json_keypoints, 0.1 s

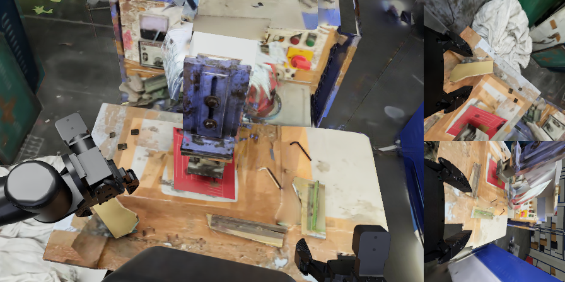R 370 -232 101, 79 10 -60, 15 -99 2, 105. L 394 243 73, 24 10 -97, 66 -74 9, 86. Camera 3 1 855, 61 4 -79, 15 -99 6
{"right": {"points": [275.5, -245.0, 173.8, 361.4, -170.5, 100.3, 379.6, -294.3, 102.7]}, "left": {"points": [365.2, 230.7, 189.1, 429.5, 203.1, 78.0, 359.1, 282.3, 68.5]}}

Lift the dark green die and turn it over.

{"left": {"points": [365.2, 225.8, 188.8, 426.6, 200.0, 75.8, 352.8, 275.7, 68.1]}}
